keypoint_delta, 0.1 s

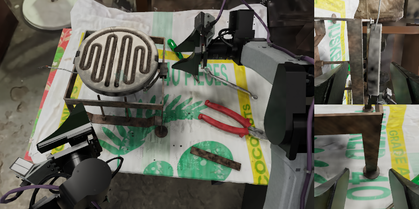R 70 533 435, -98 15 12, 12 -3 99, 59. L -158 452 197, -46 11 88, 2 -99 13, 62. Camera 621, 2 89 45, 100 -2 0

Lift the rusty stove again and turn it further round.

R500491500501499505500497496 L499501499503508501503499501
